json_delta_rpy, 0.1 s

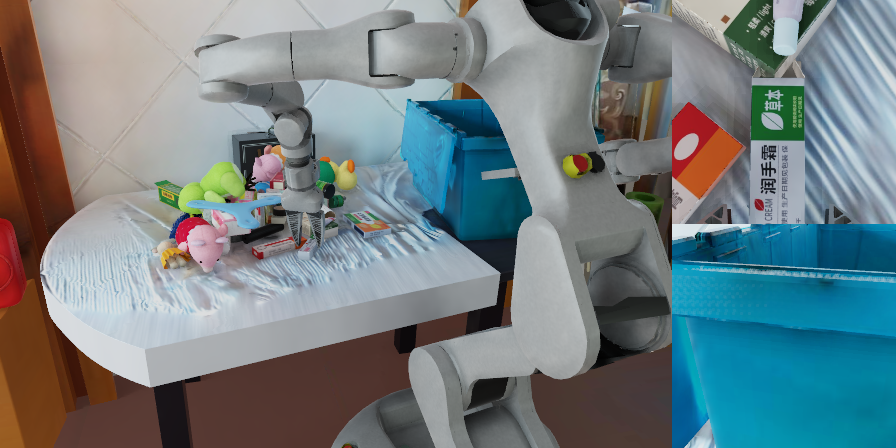R 290 -256 218, 94 0 -34, 0 -100 -1, 119. L 457 220 38, 19 -16 -97, -62 -78 1, 48. Camera -747 648 611, 85 -36 -38, -39 -92 1

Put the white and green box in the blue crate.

{"left": {"position": {"x": 0.8, "y": -0.5, "z": -2.0}, "grip": 0.42}}
